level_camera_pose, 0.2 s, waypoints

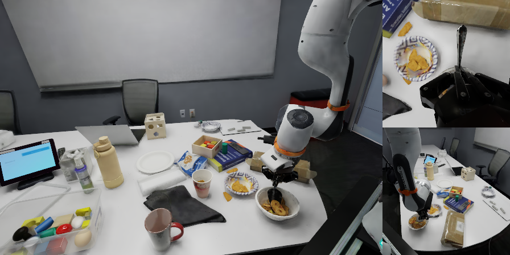R 303 546 592, 3 95 30, 94 8 -34, 7. Camera 630, -3 42 91, 100 7 0
R576636398503595530594508466007

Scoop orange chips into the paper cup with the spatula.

R576637398502597525594506467000
